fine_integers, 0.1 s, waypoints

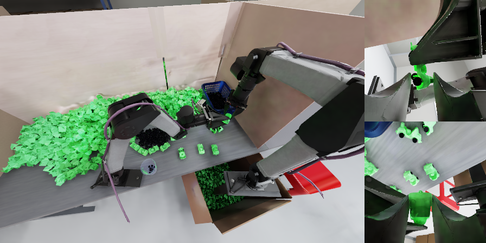R 259 -210 188, 2 8 -100, -49 -87 -8, 30. L 229 -189 189, 20 -97 15, -4 15 99, 32. Camera -75 -1 569, 61 3 -79, 3 -100 -2
25882,-20966,18833,-29610,7798,-30,3031,22857,-18911,18901,14128,1383,1820,3243

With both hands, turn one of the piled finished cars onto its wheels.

25725,-21198,18442,-29733,7906,131,0,22557,-19123,18134,14287,1310,1397,2765
